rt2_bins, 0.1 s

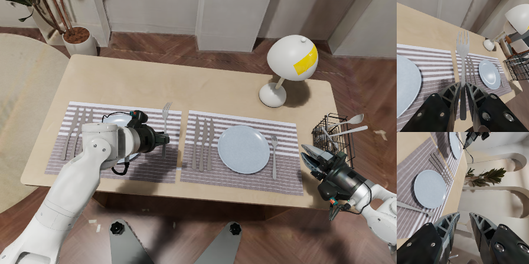R 443 -349 223, 77 56 -31, 27 16 95, 27. L 508 61 137, 47 -53 -70, -25 -85 47, 9. Camera 148 9 849, 48 -7 -88, 1 -100 9

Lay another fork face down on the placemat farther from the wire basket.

0 129 124 127 137 129 117 170 128 133 123 135 134 130 255
